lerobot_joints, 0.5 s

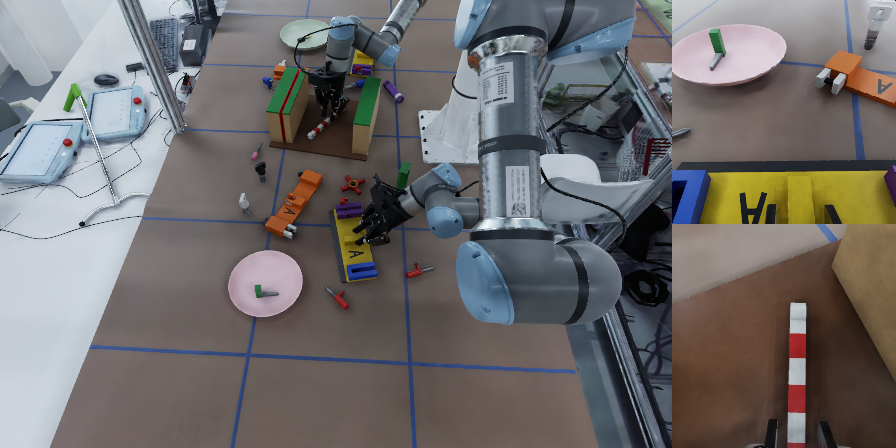R joints 29 -54 87 -66 105 17, 455 -65 37, 16 23 -96, 82 -57 0, 34. L joints -5 -76 -113 -120 -48 -101, 342 449 35, 69 13 -71, 19 -98 0, 40. Camera 377 1112 1026, 3 -58 -82, -100 -4 0
{"right_j1.pos": 28.9, "right_j2.pos": -54.1, "right_j3.pos": 87.0, "right_j4.pos": -65.7, "right_j5.pos": 104.9, "right_j6.pos": 17.5, "right_grip.pos": 39, "left_j1.pos": -4.5, "left_j2.pos": -75.6, "left_j3.pos": -112.8, "left_j4.pos": -119.6, "left_j5.pos": -47.9, "left_j6.pos": -100.5, "left_grip.pos": 45}

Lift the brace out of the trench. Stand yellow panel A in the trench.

{"right_j1.pos": 28.7, "right_j2.pos": -53.8, "right_j3.pos": 85.9, "right_j4.pos": -64.9, "right_j5.pos": 104.7, "right_j6.pos": 17.6, "right_grip.pos": 39, "left_j1.pos": -5.2, "left_j2.pos": -76.3, "left_j3.pos": -111.6, "left_j4.pos": -120.6, "left_j5.pos": -48.4, "left_j6.pos": -99.8, "left_grip.pos": 45}
